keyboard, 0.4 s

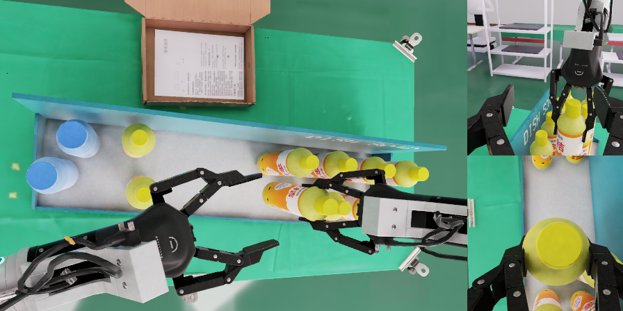R 285 592 -55, -58 81 6, 10 -1 100, 48. L 157 441 -48, 97 -1 25, 25 0 -97, 75. Camera 889, 26 96 3, 96 -26 0

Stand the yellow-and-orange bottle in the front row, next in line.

R> d8 f54 s6 e1 x17 L> f1
